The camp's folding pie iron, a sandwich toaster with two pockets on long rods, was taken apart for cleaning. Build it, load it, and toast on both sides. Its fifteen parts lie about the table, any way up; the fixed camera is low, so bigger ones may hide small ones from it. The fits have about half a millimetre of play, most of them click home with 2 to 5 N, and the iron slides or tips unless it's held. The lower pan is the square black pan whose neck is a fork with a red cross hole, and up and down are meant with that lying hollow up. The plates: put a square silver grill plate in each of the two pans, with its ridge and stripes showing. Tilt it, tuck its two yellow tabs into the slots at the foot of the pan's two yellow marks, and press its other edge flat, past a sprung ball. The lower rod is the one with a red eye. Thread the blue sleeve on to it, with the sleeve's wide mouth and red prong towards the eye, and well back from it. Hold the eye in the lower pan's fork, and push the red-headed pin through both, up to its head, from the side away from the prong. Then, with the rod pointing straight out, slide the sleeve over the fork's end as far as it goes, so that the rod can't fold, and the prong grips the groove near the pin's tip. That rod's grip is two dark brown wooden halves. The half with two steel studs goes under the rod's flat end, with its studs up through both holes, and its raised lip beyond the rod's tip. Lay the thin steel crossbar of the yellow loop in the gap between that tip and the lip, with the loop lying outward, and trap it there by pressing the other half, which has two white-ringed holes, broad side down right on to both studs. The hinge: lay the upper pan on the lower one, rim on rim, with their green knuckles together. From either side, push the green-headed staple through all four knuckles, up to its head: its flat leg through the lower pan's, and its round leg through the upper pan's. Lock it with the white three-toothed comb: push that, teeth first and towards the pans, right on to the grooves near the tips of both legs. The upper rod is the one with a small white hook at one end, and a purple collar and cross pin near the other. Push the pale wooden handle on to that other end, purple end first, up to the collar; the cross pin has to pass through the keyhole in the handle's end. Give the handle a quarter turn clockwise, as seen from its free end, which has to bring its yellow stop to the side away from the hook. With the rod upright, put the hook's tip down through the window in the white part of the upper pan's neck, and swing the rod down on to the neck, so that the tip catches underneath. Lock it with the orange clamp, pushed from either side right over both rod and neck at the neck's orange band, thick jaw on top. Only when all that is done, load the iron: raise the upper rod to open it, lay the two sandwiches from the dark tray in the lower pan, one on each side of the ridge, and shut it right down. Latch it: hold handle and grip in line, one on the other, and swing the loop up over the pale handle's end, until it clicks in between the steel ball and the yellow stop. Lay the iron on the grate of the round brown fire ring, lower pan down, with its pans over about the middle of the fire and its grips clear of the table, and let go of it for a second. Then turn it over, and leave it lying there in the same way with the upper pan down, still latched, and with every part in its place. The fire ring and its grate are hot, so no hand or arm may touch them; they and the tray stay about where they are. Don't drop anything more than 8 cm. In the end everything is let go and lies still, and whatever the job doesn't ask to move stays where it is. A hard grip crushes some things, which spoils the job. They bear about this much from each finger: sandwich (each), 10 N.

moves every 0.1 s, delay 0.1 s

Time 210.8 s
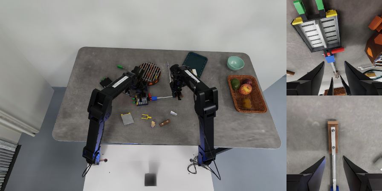C561 R556738385500600498511498401034 L510731383547588510506485599037

R481480487500505499500 L474487502509509504500
R478483483500506498500 L475489499509510505500
R474481481500506498500 L471487499510511505500
R482486487500505499500 L480490501507507504500
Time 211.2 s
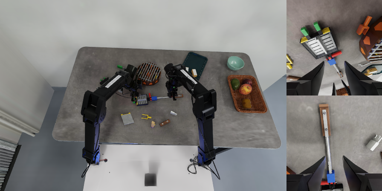C561 R547731380501600498507498400034 L501726383545588514519475595037

R483491485500506499500 L481491500507508504500
R479493481500507498500 L478491497508509505500
R472492476500507498500 L472487497509510505500
R479495482499505499500 L480490500507507504500
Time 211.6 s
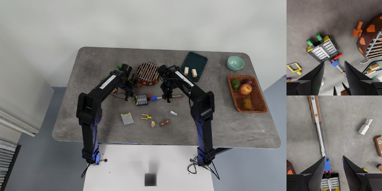C561 R539728374502600498501498400034 L493723383543589517529468590037

R483498482500506499500 L481492498507508504500
R481500478500507498500 L478492495508509505500
R474501473500508498500 L473489496509510506500
R480500480500506499500 L480491498507507505500
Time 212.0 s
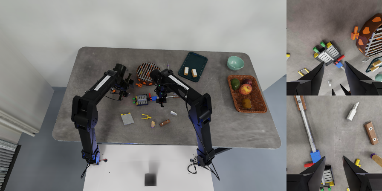C561 R530727366503600497496497400034 L486720382541589520540463584037

R484504482501507499500 L482492496507508505500
R483508479501507499500 L479492494507509506500
R478511473501508499500 L474489494509510507500
R483507480501505500500 L481492496507507505500
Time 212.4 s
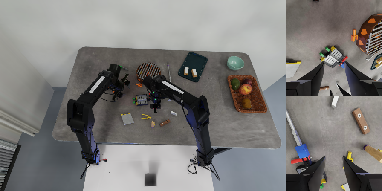C561 R523730357505600497489497401034 L479718380538590523550459576037

R487511483502506500500 L482493495507508505500
R488517481502506500500 L478493493507510506500
R486522478501507499500 L475491492508511507500
R489513485501504500500 L471490489510513509500
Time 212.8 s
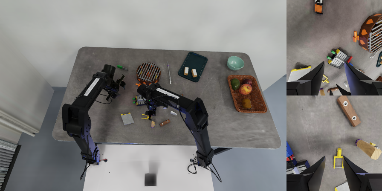C561 R517737348506600497483498401034 L471715377535590526562457566037

R496505496501503500500 L468490485511516511500
L465490483511517512500
L467491483511517512500
L479494489507512508500
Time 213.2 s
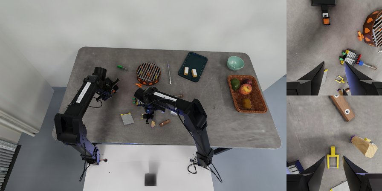C561 R515738347506600498482499402034 L460713372531591530576458550037

L482495490507511508500
L483496489506511508500
L481495488507510508500
L488496493505507505500
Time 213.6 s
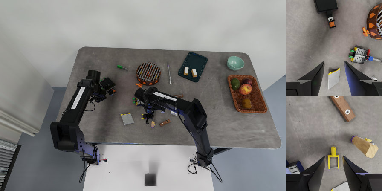C561 R515738347506600498481499402034 L454712367527591532585462536037

L490496494504506505500
L490496494504506505500
L490496493504506505500
L491497494504505504500
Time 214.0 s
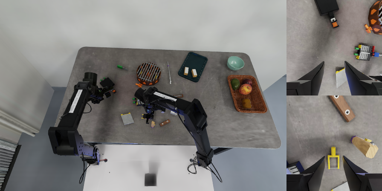C561 R515738347506600498481499402034 L450711364524591533590466527037

L492497495504504503500
L492497495503504503500
L493496496503504504500
L495496496503504503500
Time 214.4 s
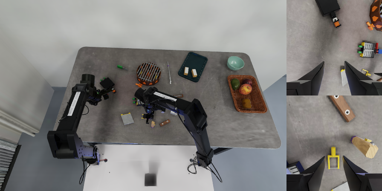C561 R515738347506600498481499402034 L448711363523591534592468523037

L496497498503502502500
L498497499
L499497501
L499496501
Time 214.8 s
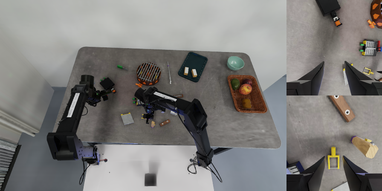C561 R516738347506600498481499402034 L447711362522591534593470520037

L499496501
L499497501
hold
hold
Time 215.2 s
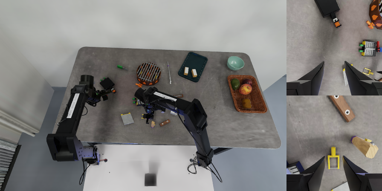C561 R516738347506600498481499402034 L447711362522591535593470520037

hold
R500506500
R500511500
R500512501
R499511502
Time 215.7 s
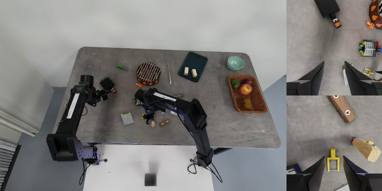C561 R516740346506600498481499402034 L447710362522591536593470520037

R499509502
R499508502501499500500
R499508501
R499508501
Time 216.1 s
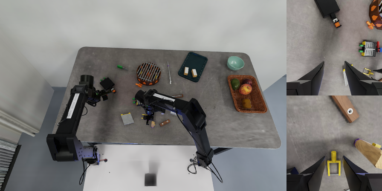C561 R516743347506600498481499402034 L447710362522591536593470520037

R499507500
R499504500500499501466
R499501500500499501466
R499500500500499501479
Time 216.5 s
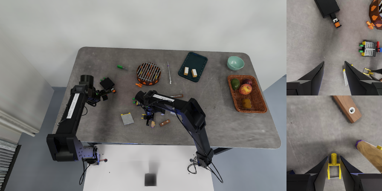C561 R516746347507600498481500402016 L447710362522591536593470520037

R499500500500499501492
R498500500500499501492
R498500500500499500492
hold
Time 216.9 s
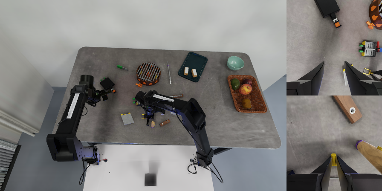C561 R516746347506600499481500402009 L447710362522591536593470520037

hold
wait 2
R502490503
R505479505500500501492
R514477515500498502492
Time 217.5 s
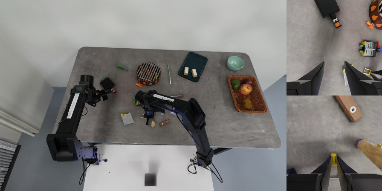C561 R516744347506600499482500402009 L447710362522591536593470520037

R521480523500497503492
R520487522500497503492
R521489521500496503492
R522489522501495503492
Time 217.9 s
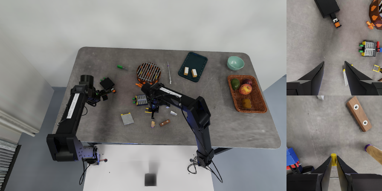C561 R523738355503600499484499401009 L447710362522591536593470520037

R525488526501495504492
R529491527502495504492
R530495525503495504492
R530497525503495503492
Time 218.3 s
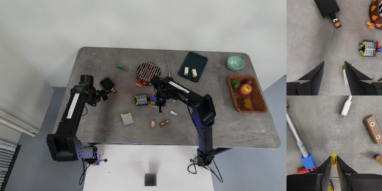C561 R533735364498600500489500401009 L447710362522591536593470520037

R529498524504494503492
R531498523504494503492
R532498523505494503492
R533498522505495503492
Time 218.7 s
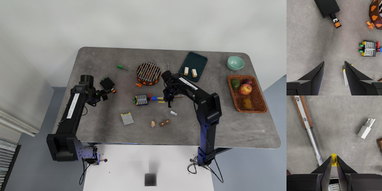C561 R544735373494600503494503400009 L447710362522591536593470520037

R533498520505495502492
R534498520505494502492
R521497513504496501492
R521499511505496501492
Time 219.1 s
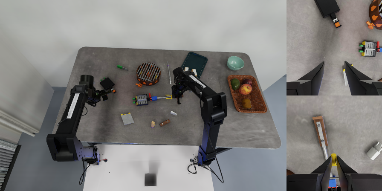C561 R558735380491599507499507400009 L447710362522591536593470520037

R527500512506495501492
R536501516506495501492
R539502517507496500492
R534504514507495500492
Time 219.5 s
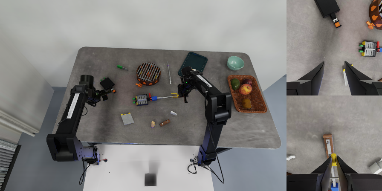C561 R568736383489599511504511401009 L447710362522591536593470520037

R528504511506495500492
R522502510505496500492
R518504508505497499492
R514506506504498499492
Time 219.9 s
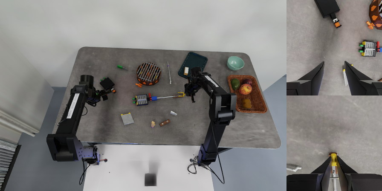C561 R578738386488598515508516402009 L447710362522591536593470520037

R512506505503498499492
R510504506503498500492
R508505504503499500492
R507505503
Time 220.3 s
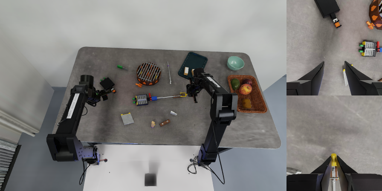C561 R582740387488598517511519402009 L447710362522591536593470520037

R507504504
R508503505503499499492
R507504504
R505502503
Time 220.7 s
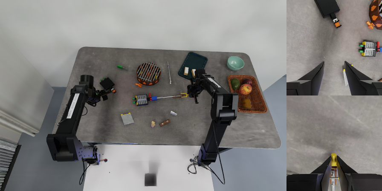C561 R584742387488598519511520403009 L447710362522591536593470520037

R502500504
R501500503
R502500503
R502499503
R502499503
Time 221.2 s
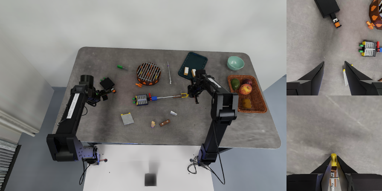C561 R584742388488597519512520403009 L447710362522591536593470520037

R501500502
hold
hold
hold
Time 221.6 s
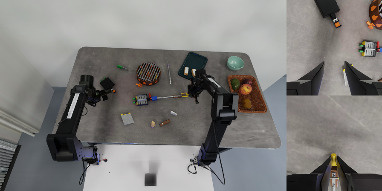C561 R584742388488597520512521403009 L447710362522591536593470520037

hold
R502501500
R503501501
R503502501
R503502501
R501502501
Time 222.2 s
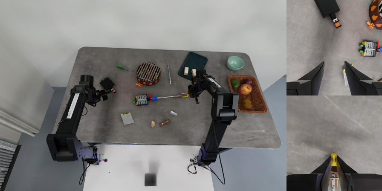C561 R585743388489597520512521403009 L447710362522591536593470520037

R501502501
R500503500
R500503500
R500502501
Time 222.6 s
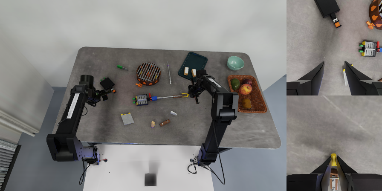C561 R586744389489597520512521403009 L447710362522591536593470520037

R500501502
R500500503
R500500504
R500501502
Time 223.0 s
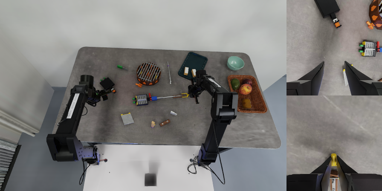C561 R586744389489597520512521403009 L447710362522591536593470520037

hold
R500501501
R500502501
R500503500497500499492
R500502499494500499492
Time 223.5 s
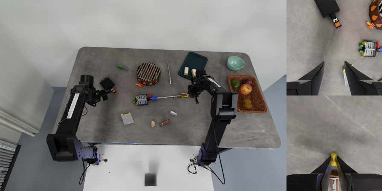C561 R586745389489597520512521403009 L447710362522591536593470520037

R501502498492500498492
R502502497491500498492
R503501497491500498492
R503501497491501497492
